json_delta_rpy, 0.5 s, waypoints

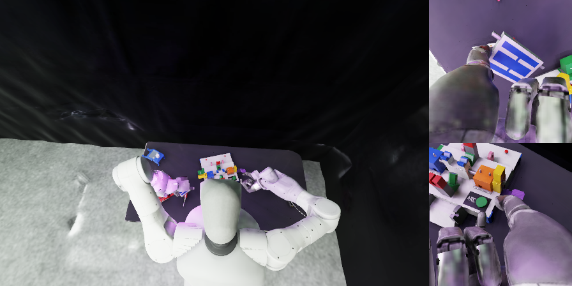R 430 -134 117, 61 69 -39, 73 -31 61, 25, tips -39 -78 198, -35 -109 196, -18 -75 99, 1 -78 91, 19 -87 80. L 316 230 109, 18 17 -97, 58 -82 -3, 71, tips -53 58 200, -54 143 200, -17 75 101, 3 76 93, 21 82 84. Camera -86 36 1324, 53 2 -85, 8 -100 2

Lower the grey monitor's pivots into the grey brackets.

{"right": {"position": {"x": 6.8, "y": -6.7, "z": 10.9}, "rotation": {"roll": -25.2, "pitch": -15.0, "yaw": 21.9}, "grip": 0.29, "thumb": {"thumb_x": 0.3, "thumb_y": -0.7, "thumb_z": -0.3}, "index": {"index_x": 0.1, "index_y": 0.2, "index_z": -0.1}}, "left": {"position": {"x": 16.7, "y": -193.7, "z": -0.3}, "rotation": {"roll": -0.1, "pitch": -0.1, "yaw": -20.7}, "grip": 0.66}}
